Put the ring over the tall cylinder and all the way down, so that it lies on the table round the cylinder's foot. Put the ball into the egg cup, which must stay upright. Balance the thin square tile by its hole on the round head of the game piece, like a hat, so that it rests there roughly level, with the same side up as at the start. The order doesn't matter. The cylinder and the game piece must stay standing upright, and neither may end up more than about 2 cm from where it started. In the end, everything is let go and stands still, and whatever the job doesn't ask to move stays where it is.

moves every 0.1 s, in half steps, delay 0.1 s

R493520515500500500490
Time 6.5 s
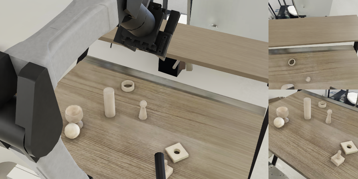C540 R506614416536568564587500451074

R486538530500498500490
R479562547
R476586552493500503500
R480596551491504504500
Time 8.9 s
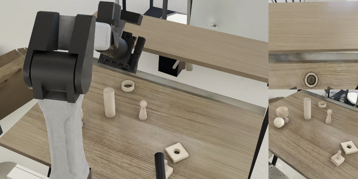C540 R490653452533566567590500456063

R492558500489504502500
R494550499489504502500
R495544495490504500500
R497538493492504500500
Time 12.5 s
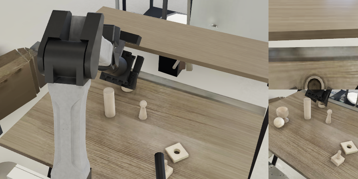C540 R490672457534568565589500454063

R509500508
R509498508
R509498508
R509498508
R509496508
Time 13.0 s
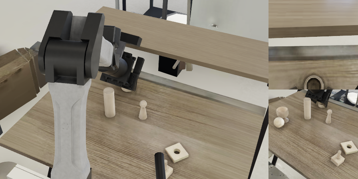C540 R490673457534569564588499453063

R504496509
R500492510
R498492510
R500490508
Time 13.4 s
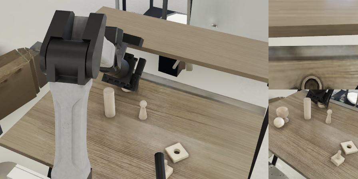C540 R491674456534569564589499454063

R500492508
R501492506
R501494504
hold
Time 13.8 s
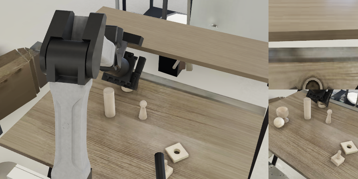C540 R491673458533568565589500454063

hold
hold
R500500500498500500460
R500500500498500500460
R500500498498500500460
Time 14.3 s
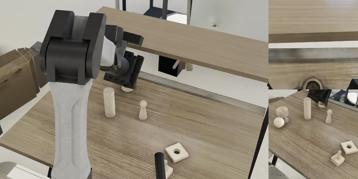C540 R491672458533568565589500454043

R499506494496500499465
R500508492496500499465
R500508492496500499465
R498480491502500498490
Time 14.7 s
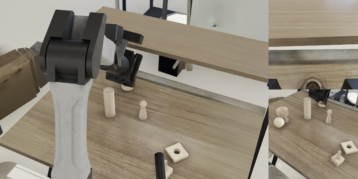C540 R491672459533567566589500455036

R498452489509500498490
R490416468509492498490
R482380446509486498490
R475366418509480498490
R470374401505476497490
R466404381498474498490
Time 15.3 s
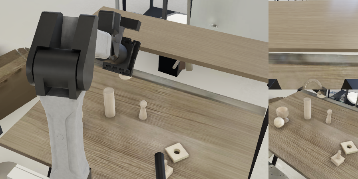C540 R490654453531561573592501460036

R462428370490474498490
R460440368488472500490
R460440368488472500490
R461466372488472500490
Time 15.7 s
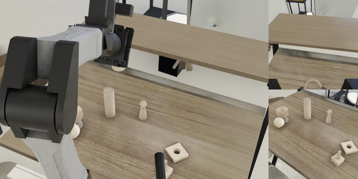C540 R485636438523558578596500471036

R462496381488474500490
R469526408485480501490
R478558437485482503490
R485566461487484504490
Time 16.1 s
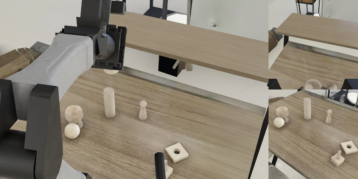C540 R481631425516558580598498482036

R490566469491486502490
R489546482500486500490
R491526492506488499490
R494512499511490498490
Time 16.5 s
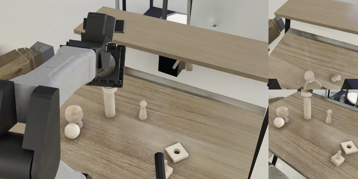C540 R480642419510565575599499488036

R498504502513492498490
R499504504513494498490
R500506502511496498490
R498508502509496498490
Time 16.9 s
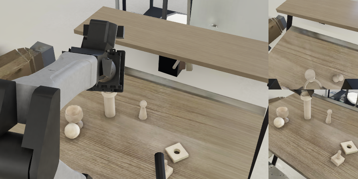C540 R480645419507565576600499491036

R498506502508496500490
R498502500508496500490
R498500500508498500490
R498500500506498499490
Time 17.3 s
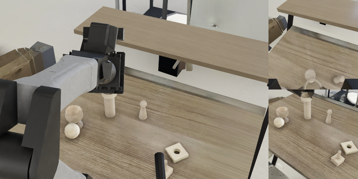C540 R480646420507564577600499492036

R498500498506498499490
R498498498506498499490
R498498498
R500492500
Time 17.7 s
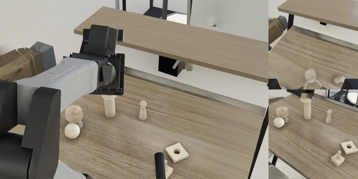C540 R480647419506563577600499493036

R500492502
hold
hold
hold
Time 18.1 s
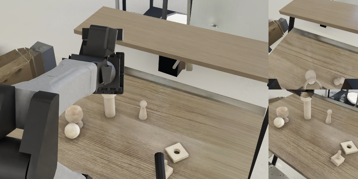C540 R480645420506561579600499493036

R500504498
hold
R497504514496500501490
R497504526493498503490
R496504534493496503490
R496496540496496501490
R494486540498496500490
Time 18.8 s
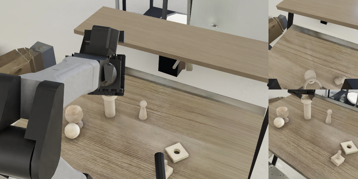C540 R480648421505565576600499494036

R492484539
R493488537500496500490
R494490529
R497494526498498502490
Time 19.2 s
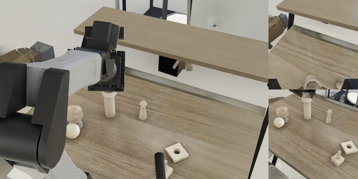C540 R480649424504566575600500495036

R495496524
R495496524498498502490
R494494519
R494490519
